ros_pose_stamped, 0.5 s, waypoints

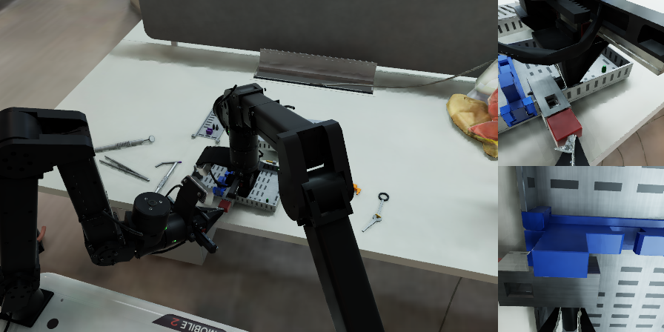R 360 4 22, 1 -1 -100, 100 -3 1, 11. L 287 42 18, 80 -51 -31, -54 -84 1, 0. Camera -213 -181 690, 68 21 -70, 30 -95 0
right_pose: {position: {x: 0.3599, y: 0.0036, z: 0.0225}, orientation: {x: 0.716, y: 0.698, z: 0.001, w: 0.008}}
right_gripper: {position: 0.0114}
left_pose: {position: {x: 0.2872, y: 0.0419, z: 0.0184}, orientation: {x: 0.778, y: -0.224, z: 0.563, w: 0.167}}
left_gripper: {position: 0.0000}

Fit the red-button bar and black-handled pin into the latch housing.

right_pose: {position: {x: 0.3592, y: 0.0045, z: 0.0224}, orientation: {x: 0.719, y: 0.695, z: 0.008, w: 0.001}}
right_gripper: {position: 0.0264}
left_pose: {position: {x: 0.2877, y: 0.0419, z: 0.0188}, orientation: {x: 0.777, y: -0.224, z: 0.565, w: 0.166}}
